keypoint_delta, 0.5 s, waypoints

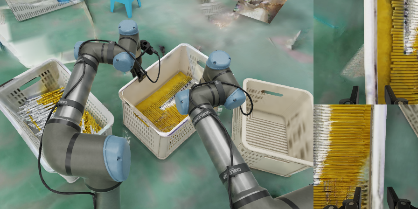R 231 838 554, 4 100 8, 72 3 -70, 39. L -73 848 713, 9 99 6, 71 -2 -70, 39. Camera 1143, 2 84 55, 100 -3 0

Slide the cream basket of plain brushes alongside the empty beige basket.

R497524498509501492493500508 L500527499492500507507499492
